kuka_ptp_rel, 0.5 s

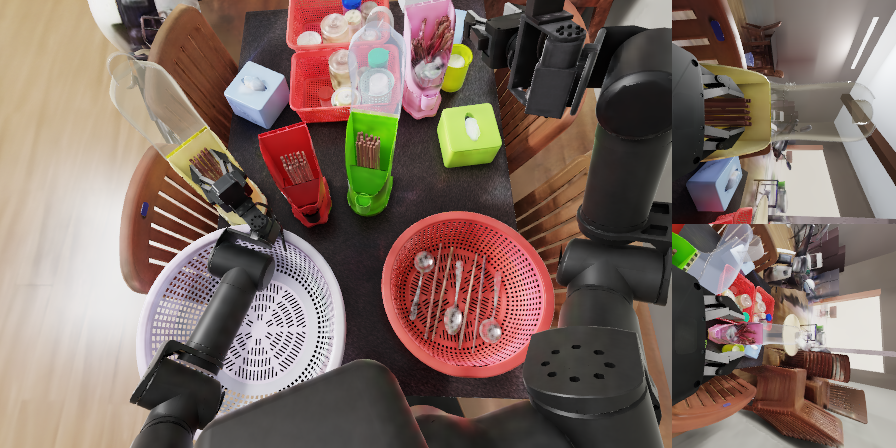R joints -31 -38 -21 -116 -86 81 -52, 543 -419 468, 89 -16 -42, -18 -98 0, 53. L joints -34 11 -52 -61 27 -16 61, 633 146 225, 92 39 5, 39 -92 1, 48. Camera 131 -68 937, 34 -2 -94, -32 -94 -10

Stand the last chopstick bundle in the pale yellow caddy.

R: PTP_REL {A1 4.21, A2 3.49, A3 -3.14, A4 1.00, A5 -20.23, A6 2.52, A7 -21.29}
R: GRIP(52.5)
L: PTP_REL {A1 0.87, A2 1.71, A3 -0.41, A4 -4.59, A5 0.66, A6 2.65, A7 1.10}
L: GRIP(63.2)
